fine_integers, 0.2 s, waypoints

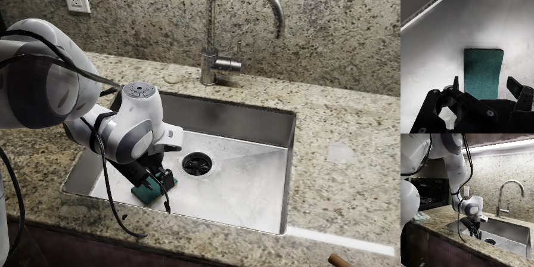R 546 -40 -127, -1 0 -100, 55 83 -1, 89. Camera -85 -303 807, 66 14 -74, 21 -98 0
54639,-3966,-12746,-9037,-29974,48,8860

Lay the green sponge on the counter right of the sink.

55011,-3777,-14368,-8750,-30144,8,8838
